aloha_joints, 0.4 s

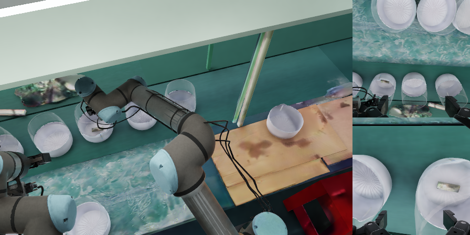R joints 116 -43 57 -116 -105 23, 732 117 137, 29 -14 -95, 0 99 -15, 88. L joints 73 -125 111 -103 -82 -16, 379 372 432, 47 1 -88, -3 100 0, 88. Camera -124 72 1239, 53 -18 -82, -33 -95 0
[1.279, -2.186, 1.940, -1.796, -1.424, -0.281, 1.00, 2.017, -0.744, 0.997, -2.031, -1.833, 0.397, 1.00]

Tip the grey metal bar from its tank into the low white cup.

[1.279, -2.186, 1.940, -1.796, -1.424, -0.281, 1.00, 2.016, -0.746, 0.996, -2.030, -1.833, 0.397, 0.95]
